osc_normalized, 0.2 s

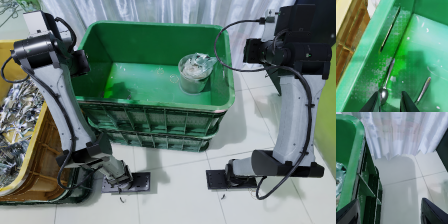R 330 -254 522, 78 -6 -62, -8 -100 0, 59. L 308 328 486, 56 15 -81, 29 -96 3, 21. Camera -120 33 941, 48 0 -87, -3 -100 -2

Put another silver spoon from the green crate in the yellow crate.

[0.000, 0.000, 0.000, 0.000, 0.000, 0.000, -0.22, 0.015, -0.191, -0.234, 0.029, 0.186, -0.224, 0.55]
